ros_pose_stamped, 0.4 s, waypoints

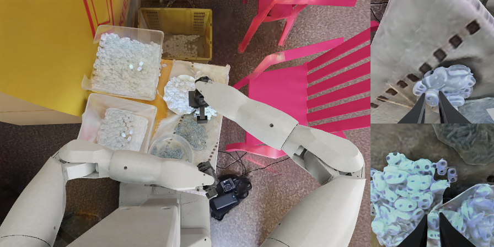R 523 -197 39, 0 0 -100, 0 100 0, 13. L 223 -178 19, 5 10 -99, -44 90 7, 15. Camera 277 -122 959, 17 -1 -99, -3 -100 0
right_pose: {position: {x: 0.5233, y: -0.1966, z: 0.0389}, orientation: {x: -0.001, y: 1.000, z: -0.002, w: 0.000}}
right_gripper: {position: 0.0134}
left_pose: {position: {x: 0.2230, y: -0.1776, z: 0.0187}, orientation: {x: -0.223, y: 0.973, z: 0.042, w: 0.034}}
left_gripper: {position: 0.0146}

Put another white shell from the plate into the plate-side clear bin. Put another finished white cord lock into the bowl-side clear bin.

right_pose: {position: {x: 0.5611, y: -0.1503, z: 0.1354}, orientation: {x: 0.010, y: 1.000, z: 0.003, w: -0.002}}
right_gripper: {position: 0.0000}
left_pose: {position: {x: 0.2535, y: -0.1324, z: 0.1582}, orientation: {x: -0.148, y: 0.988, z: 0.031, w: 0.025}}
left_gripper: {position: 0.0000}
